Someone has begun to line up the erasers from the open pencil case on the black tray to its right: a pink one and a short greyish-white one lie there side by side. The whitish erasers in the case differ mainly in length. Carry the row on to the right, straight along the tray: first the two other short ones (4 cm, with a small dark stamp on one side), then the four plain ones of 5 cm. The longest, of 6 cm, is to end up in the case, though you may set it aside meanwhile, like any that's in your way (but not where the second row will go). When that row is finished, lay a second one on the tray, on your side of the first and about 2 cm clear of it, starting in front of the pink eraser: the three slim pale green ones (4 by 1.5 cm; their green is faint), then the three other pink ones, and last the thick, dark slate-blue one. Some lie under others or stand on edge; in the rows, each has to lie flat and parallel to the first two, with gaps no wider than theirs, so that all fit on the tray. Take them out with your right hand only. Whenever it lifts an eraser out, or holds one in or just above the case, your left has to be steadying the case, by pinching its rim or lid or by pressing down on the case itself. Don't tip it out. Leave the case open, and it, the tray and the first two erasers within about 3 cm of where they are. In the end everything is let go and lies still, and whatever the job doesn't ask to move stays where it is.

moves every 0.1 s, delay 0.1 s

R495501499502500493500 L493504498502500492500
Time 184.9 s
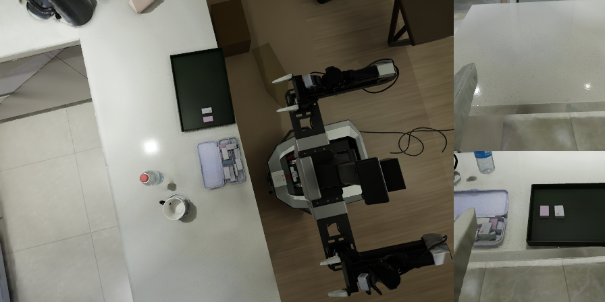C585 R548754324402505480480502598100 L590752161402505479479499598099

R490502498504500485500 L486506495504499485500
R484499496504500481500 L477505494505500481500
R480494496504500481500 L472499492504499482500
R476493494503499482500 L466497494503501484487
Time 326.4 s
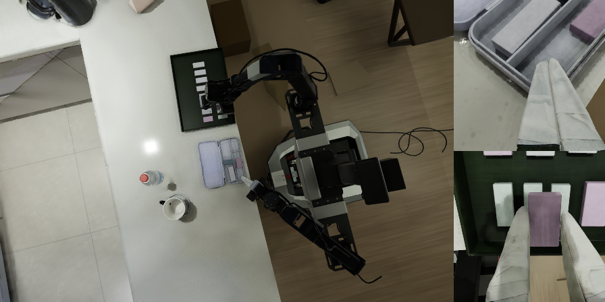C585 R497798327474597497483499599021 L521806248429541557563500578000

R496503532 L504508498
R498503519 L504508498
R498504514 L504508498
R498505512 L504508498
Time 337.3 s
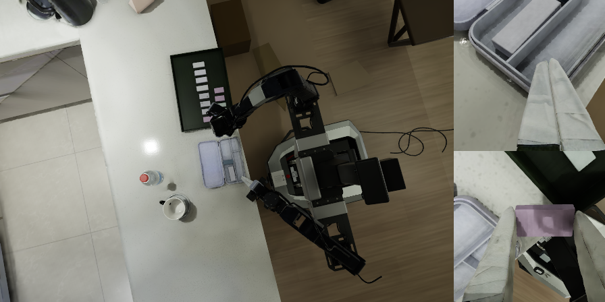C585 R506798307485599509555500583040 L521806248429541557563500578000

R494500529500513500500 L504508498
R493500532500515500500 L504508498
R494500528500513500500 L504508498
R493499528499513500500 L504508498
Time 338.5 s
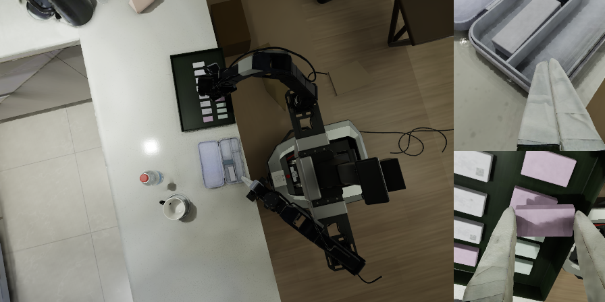C585 R497798341492598516591501541040 L521806248429541557563500578000

R495505521499511500500 L504508498
R495505517499509500500 L504508498
R495506515499508500500 L504508498
R497505513499507500500 L504508498
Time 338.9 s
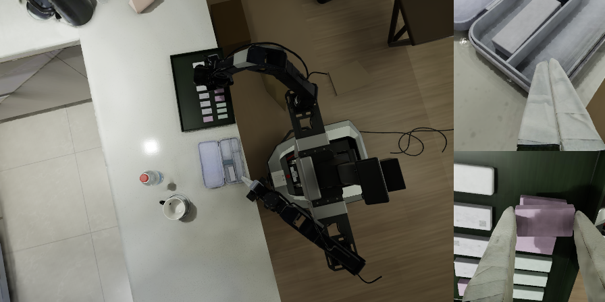C585 R495800350494598517596501527040 L521806248429541557563500578000

R498504510499505500500 L504508498
R498504507499504499500 L504508498
R499505506499504500500 L504508498
R499506505499504500500 L504508498
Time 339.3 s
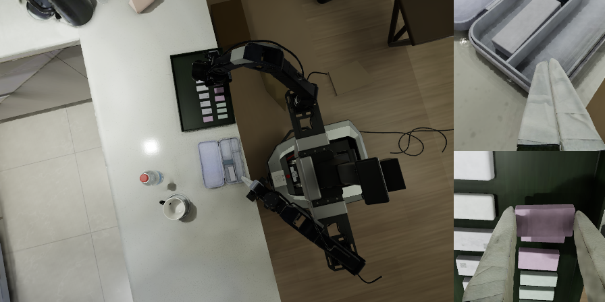C585 R494801354496598517598500521040 L521806248429541557563500578000

R499506505499504500500 L504508498
R499507505499503500500 L504508498
R499504503 L504508498
L504508498
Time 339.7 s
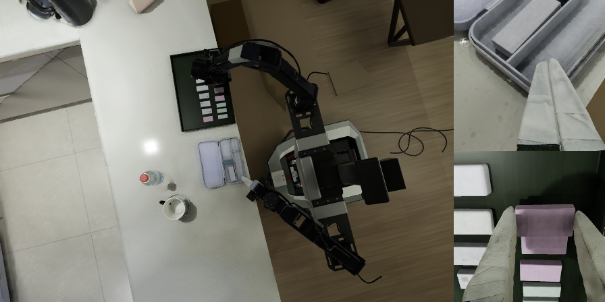C585 R494803355497598518599500516040 L521806248429541557563500578000

L504508498
L504508498
L504508498
L504508498
L504508498
L504508498
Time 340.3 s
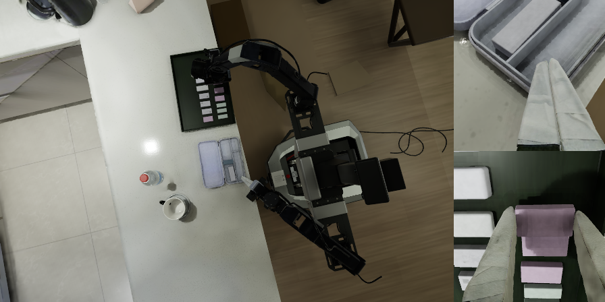C585 R493804356497598517599500516040 L521806248429541557563500578000

R500504498499500499500 L504508498
R499508496498500498500 L504508498
R499510497498500498500 L504508498
R499508498 L504508498
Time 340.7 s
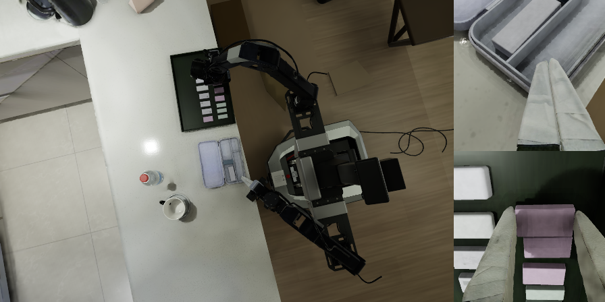C585 R493805355498599515599500516040 L521806248429541557563500578000

R500506499 L504508498
R500505499 L504508498
R500503499500500500514 L504508498
R501502499499500499507 L504508498
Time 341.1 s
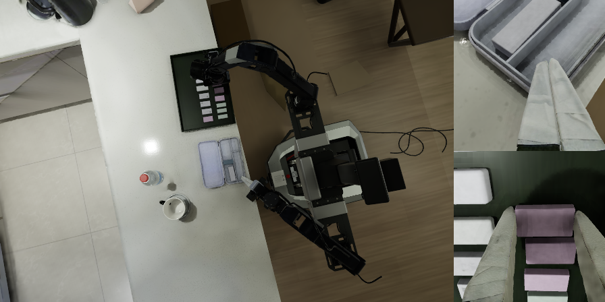C585 R493807355498599515599500515042 L521806248429541557563500578000

L504508498
L504508498
L504508498
L504508498
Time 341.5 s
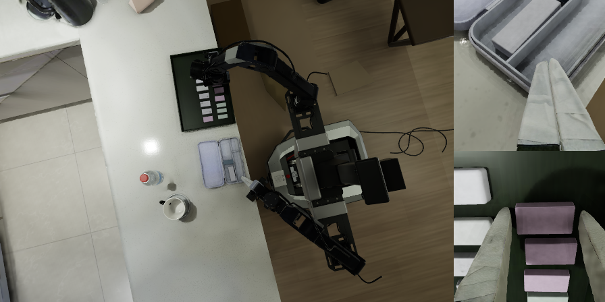C585 R493808355498599514599500515047 L521806248429541557563500578000

L504508498
R499488499 L504508498
R497475499500498500500 L504508498
R497474486501491501479 L504508498
R498476473501484503479 L504508498
R502487476501487502489 L504508498
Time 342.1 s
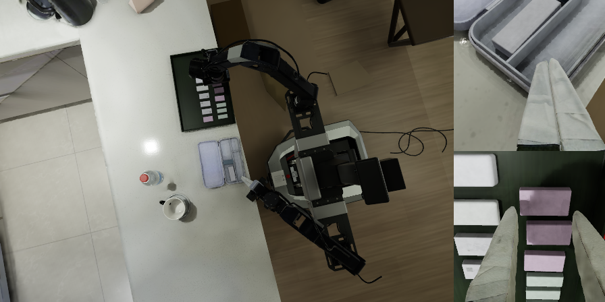C585 R492801352497599514598499522033 L521806248429541557563500578000

R506494475501488501500 L504508498
R508497471502486501500 L504508498
R507498474502488500500 L504508498
R507498473502487501500 L504508498
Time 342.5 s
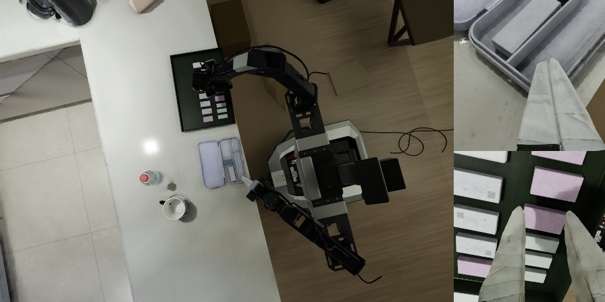C585 R494798341494599513592501539027 L521806248429541557563500578000

R506499471502485502500 L504508498
R507499476502487501500 L504508498
R506499474502487501500 L504508498
R505499471502485501500 L504508498
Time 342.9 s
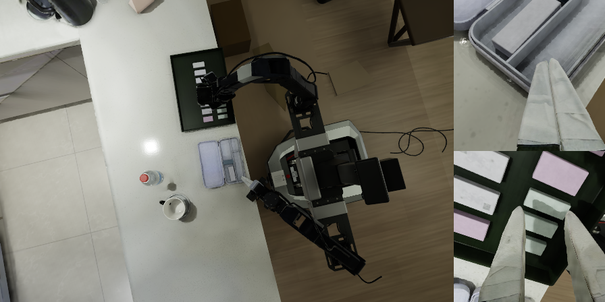C585 R496798330490599512584502554027 L521806248429541557563500578000

R504500476502487501500 L504508498
R504500475502487501500 L504508498
R506499471502485502500 L504508498
R504499475502488502500 L504508498
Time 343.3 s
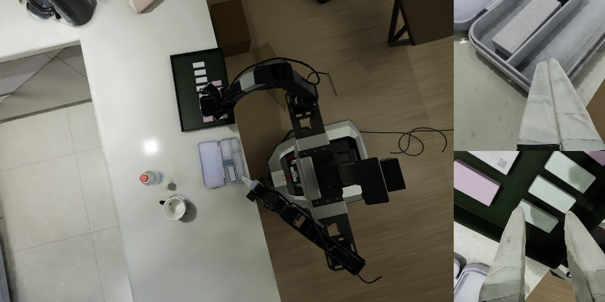C585 R498798320487599511573502569027 L521806248429541557563500578000

R505499475502487501500 L504508498
R504499472503485502500 L504508498
R504499476502488502500 L504508498
R505500474502487501500 L504508498
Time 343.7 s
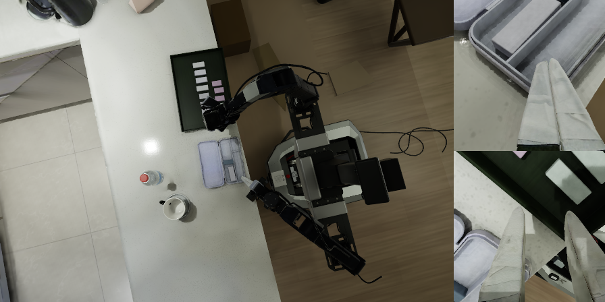C585 R499798308483598509559503581027 L521806248429541557563500578000

R505500472502485501500 L504508498
R503499476502488502500 L504508498
R503499474502487502500 L504508498
R503500470502484502500 L504508498
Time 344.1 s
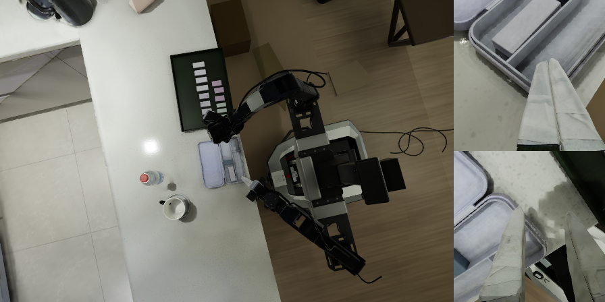C585 R501797298481598506544503590027 L521806248429541557563500578000

R503500475502488502500 L504508498
R503500474501488502500 L504508498
R503500471502485502500 L504508498
R502500476502488502500 L504508498
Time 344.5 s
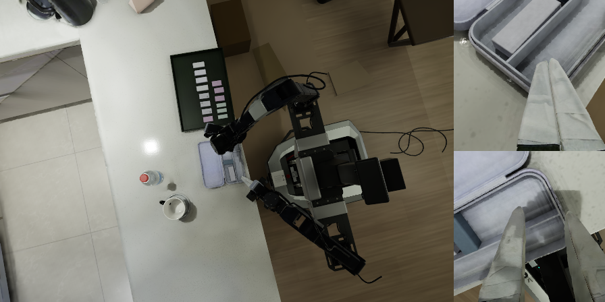C585 R503797288479598503527503596027 L521806248429541557563500578000

R502501474502488502500 L504508498
R502502473502486503500 L504508498
R502502476501488502500 L504508498
R503503479501490502500 L504508498
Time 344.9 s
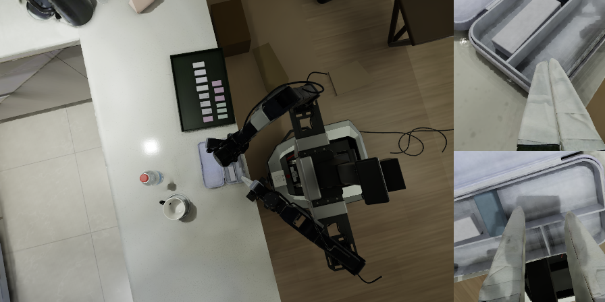C585 R504798277477597500509502600027 L521806248429541557563500578000

R501504483501492502500 L504508498
R501504485501492502500 L504508498
R501504487501493502500 L504508498
R500502489501495502500 L504508498
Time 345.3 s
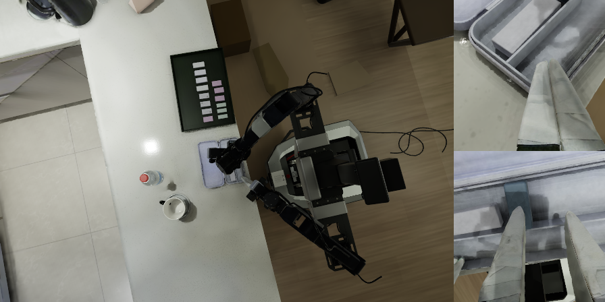C585 R505800270476597498498502600027 L521806248429541557563500578000

R500503492501496501500 L504508498
R500504494501496501500 L504508498
R500504495501496501500 L504508498
R500505494501495501500 L504508498
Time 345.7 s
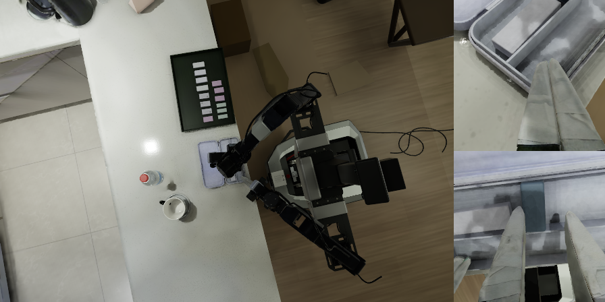C585 R505801267475597497492502600027 L521806248429541557563500578000

R500504494501496501500 L504508498
R500502496 L504508498
R500500498 L504508498
L504508498
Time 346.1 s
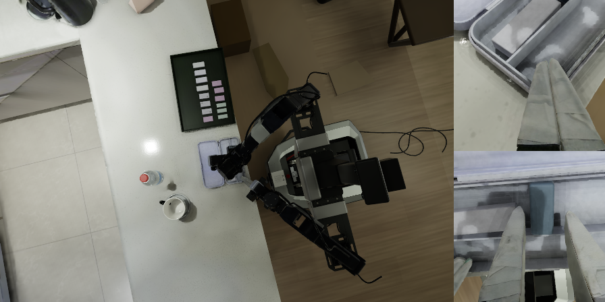C585 R505803266475597496489501599027 L521806248429541557563500578000

L504508498
L504508498
L504508498
L504508498
L504508498
L504508498
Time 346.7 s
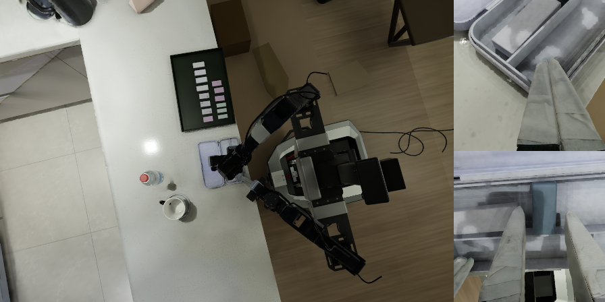C585 R505802265475597496488501599027 L521806248429541557563500578000

L504508498
R499506501 L504508498
R498512501 L504508498
R499513503 L504508498
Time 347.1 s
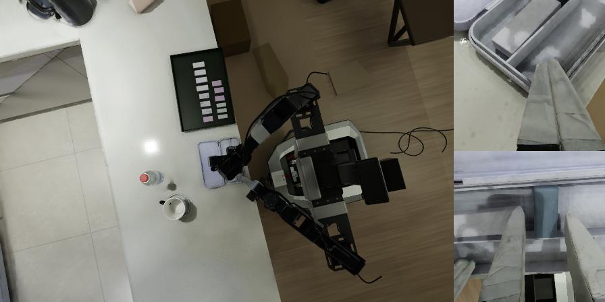C585 R505803265474596495488501599027 L521806248429541557563500578000

R501511503 L504508498
R501505502501500500483 L504508498
R500503502501500500483 L504508498
R501503502501500500491 L504508498
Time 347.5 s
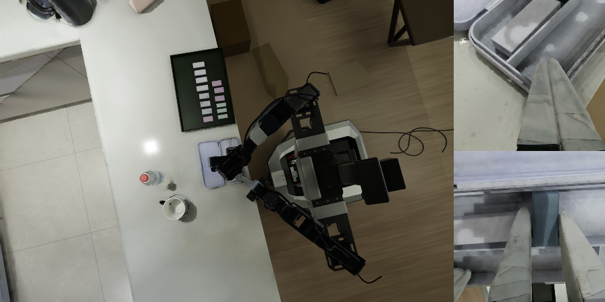C585 R505806265473596496488501599018 L521806248429541557563500578000

R501502502500500500494 L504508498
R501503502501501499495 L504508498
R501503502501501499495 L504508498
R499492501501500499504 L504508498
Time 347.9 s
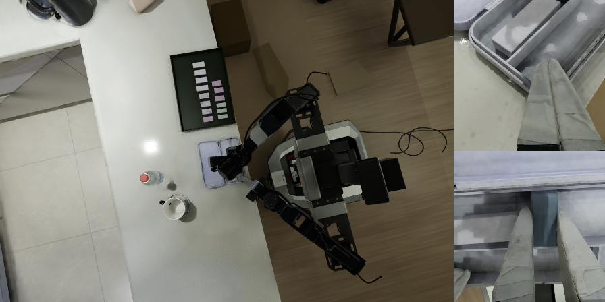C585 R505806265473596496487501599016 L521806248429541557563500578000

R497480500 L504508498
R495477513 L504508498
R493477525 L504508498
R494483530 L504508498
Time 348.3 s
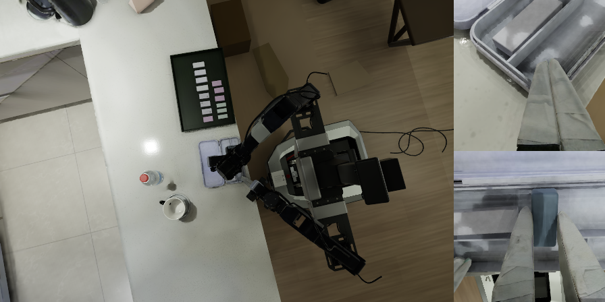C585 R504800267473596497486499599016 L521806248429541557563500578000

R497492534 L504508498
R498497536 L504508498
R499500539 L504508498
R499500526 L504508498
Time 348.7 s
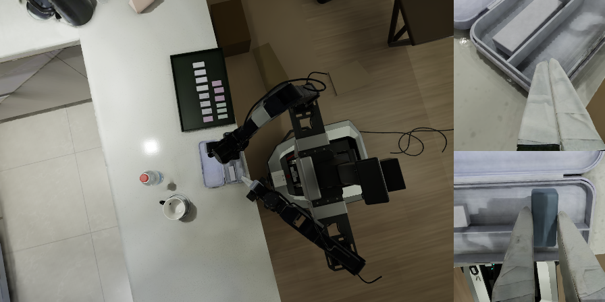C585 R502797281473596498486498599016 L521806248429541557563500578000

R499500524 L504508498
R499500529 L504508498
R498500538 L504508498
R498500526 L504508498
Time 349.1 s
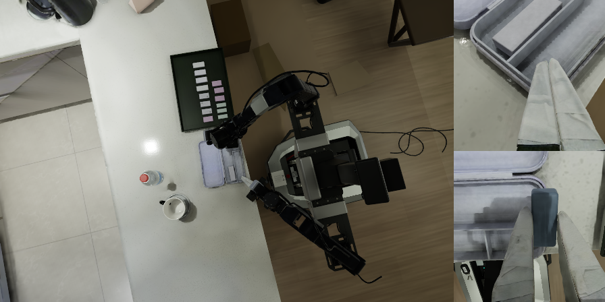C585 R501796293474596498486498599016 L521806248429541557563500578000

R498500524498501499500 L504506498
R497501529 L504505498
R496500539 L504503498
R498500524 L504503498
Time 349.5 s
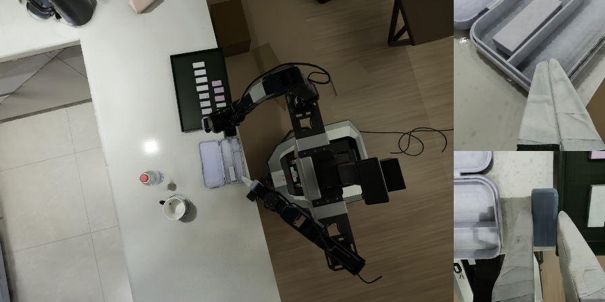C585 R499797304474597498486499599016 L522806248429541557563500578000

R498500523 L503502498
R497500527498499500500 L503500499
R495500538 L503499499
R497500524 L502499499
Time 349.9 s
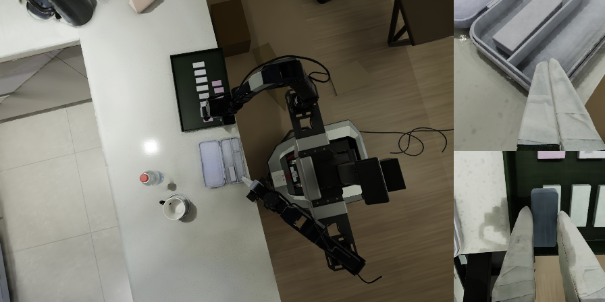C585 R498797316474597497485499599016 L522806248430543557563500578000

R497500523 L502499499
R496500528
R495500538
R497499524
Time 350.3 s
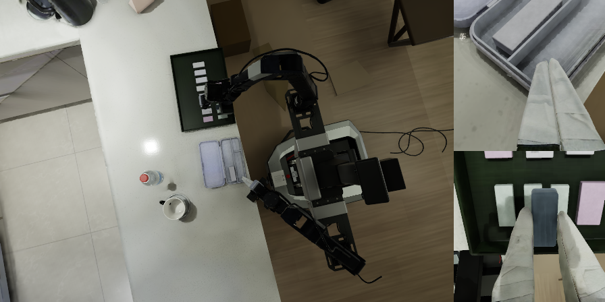C585 R496797327474596497485499599016 L522806247430543556563500578000

R496499522498500500500
R496501527
R494501538
R496500524
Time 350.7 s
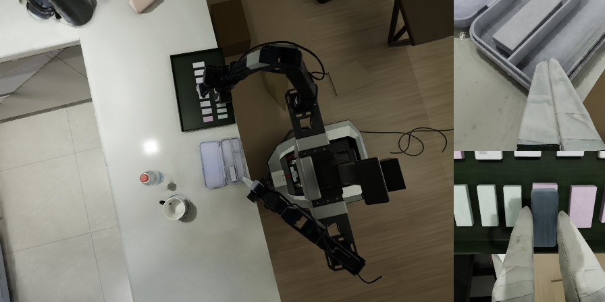C585 R495796338473596497484499599016 L522806247430544556563500578000

R496501523
R495502527
R495503534
R496502522
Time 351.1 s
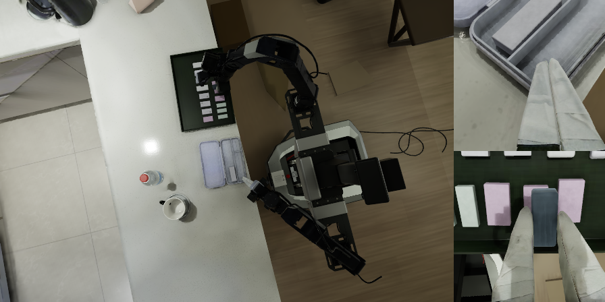C585 R493797349474596497484499599016 L523806247430544556563500578000

R497503516
R497505514
R497505516
R498504513
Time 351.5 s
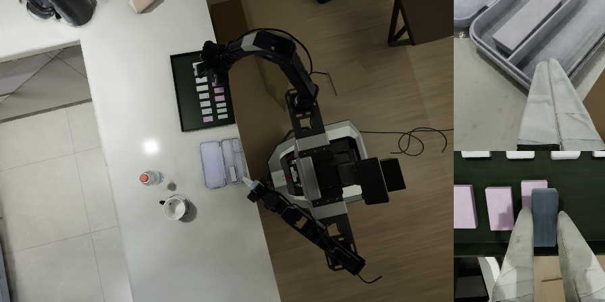C585 R492798357474596497485499599016 L523806247430544556563500578000

R498503509
R498502504
R499503503
R499504503
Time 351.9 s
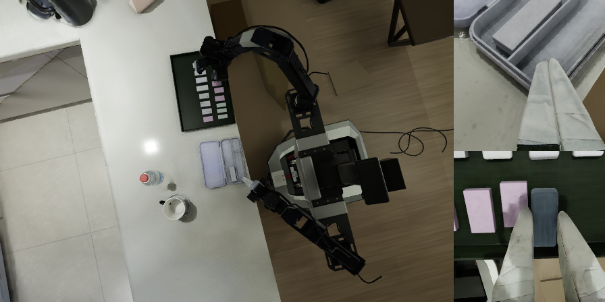C585 R491800360474596497485499599016 L523806247430544556563500578000

R499505505
R498505505
R498504505
R498502502
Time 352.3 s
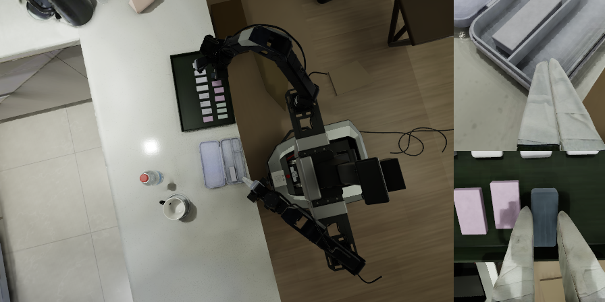C585 R492802362475597497485499599016 L523806247430544556563500578000

hold
hold
hold
hold
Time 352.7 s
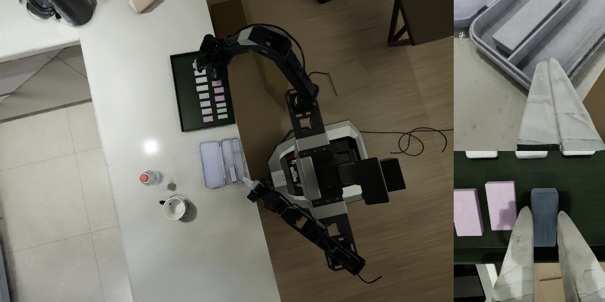C585 R491802363475597497485500599016 L523806247430544557563500578000

hold
hold
hold
R500504499500499498500
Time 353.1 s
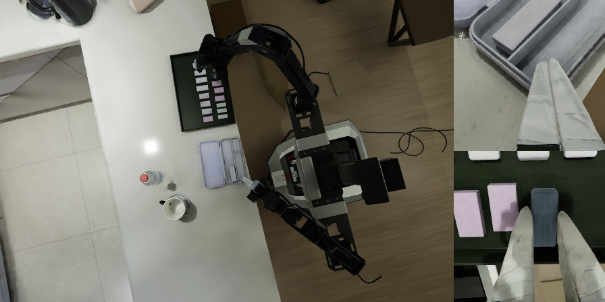C585 R491802363474596496485500599016 L523806247430544557563500578000

R499509497500499495500
R500510497500499495500
R500508498501499497500
R501506500
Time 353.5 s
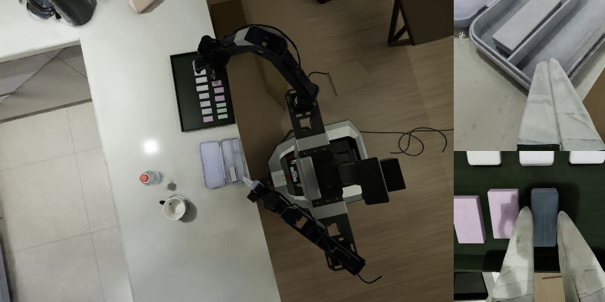C585 R490805362478597494484502599016 L523806247430544557563500578000

R501505501
R502503501501500499514
R502501501501501499506
R503501501
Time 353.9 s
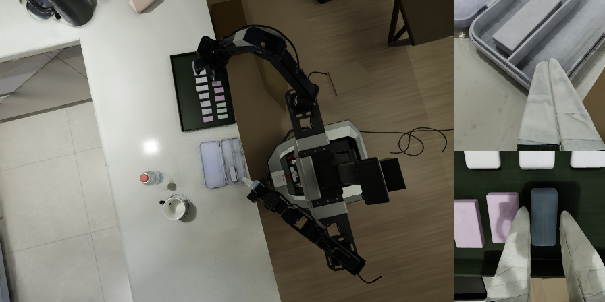C585 R490805362477597494484502599022 L523806247430544557563500578000

R503501501
R503501501
R502501501
R502501501
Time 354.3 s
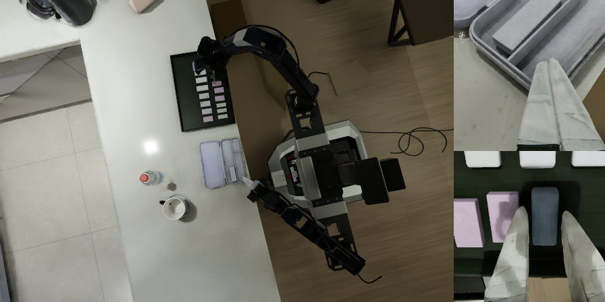C585 R490806362478597494484502599022 L523806247430544557563500578000

R499488502
R497476503
R496459503501500504500
R495447502500500510500
